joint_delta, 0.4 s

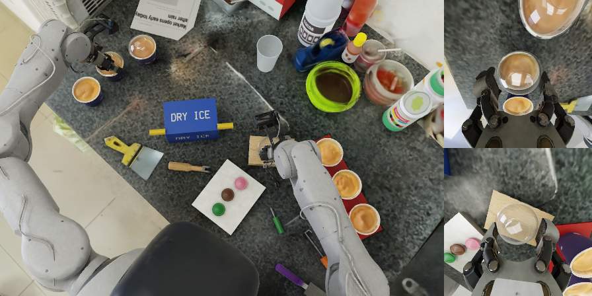R joints -4 -76 -3 -67 -9 4 59, 522 26 45, 23 30 -92, 79 -61 0, 83. L joints 12 -18 -9 -56 1 -18 -59, 463 611 77, 31 -1 -95, -1 -100 1, 82. Camera 182 -13 1174, 22 15 -97, 56 -83 0

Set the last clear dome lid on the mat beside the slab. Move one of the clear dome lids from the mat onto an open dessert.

R493498496506497497494494 L507496503507500498510494
